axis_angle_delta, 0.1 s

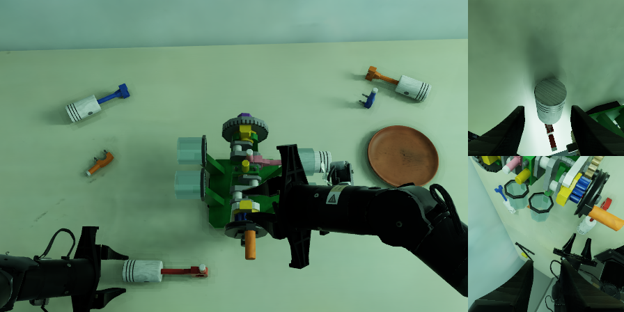R 235 -16 256, 30 70 -64, -86 -9 -50, 30. L 178 228 56, 20 -52 -83, 97 -4 26, 52. Camera 18 12 855, 44 0 -90, -2 -100 -1

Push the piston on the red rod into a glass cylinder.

right position: 0.0 0.0 0.0; gripper: 3.0
left position: 0.6 -0.4 -1.2; rotation: 0.65 -0.45 0.61 1.3; gripper: 5.3
